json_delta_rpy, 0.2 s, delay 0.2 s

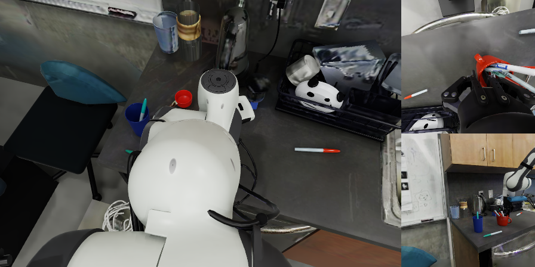R 412 77 69, 11 2 -99, 18 98 4, 28. Camera 14 -17 836, 47 17 -86, 31 -95 -2

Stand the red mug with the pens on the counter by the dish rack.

{"arm": {"rotation": {"roll": 0.0, "pitch": -0.2, "yaw": 0.0}, "grip": 0.28}}
